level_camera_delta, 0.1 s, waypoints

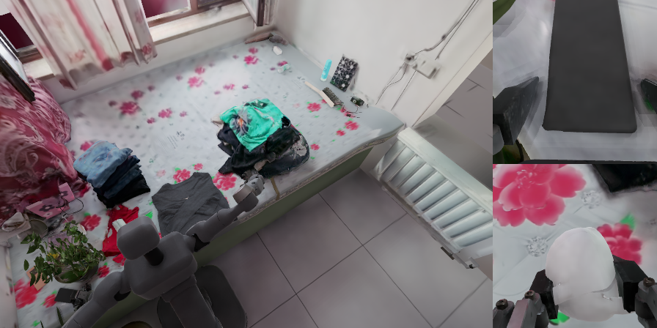R -19 1631 958, -28 87 42, 84 1 55, 45. L -995 1698 241, -77 63 10, 12 0 99, 88. Camera 1701, 0 82 58, 100 0 0

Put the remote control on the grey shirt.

R500500500500500500494 L499505499500502500499
